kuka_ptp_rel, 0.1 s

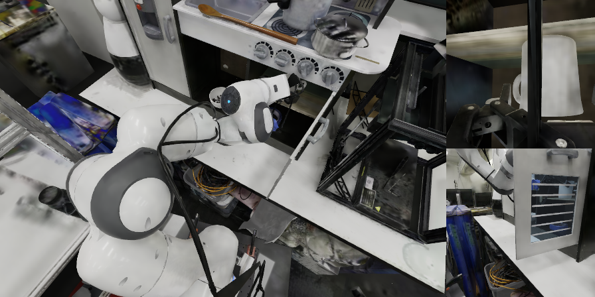R joints -95 -33 84 -138 -6 192 42, 661 -109 316, 77 -45 -45, 51 86 1, 88. Camera 30 -37 857, 50 14 -86, 26 -97 0

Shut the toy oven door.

PTP_REL {A1 4.46, A2 -0.71, A3 -3.52, A4 -1.77, A5 0.13, A6 -0.89, A7 -0.03}
GRIP(87.7)
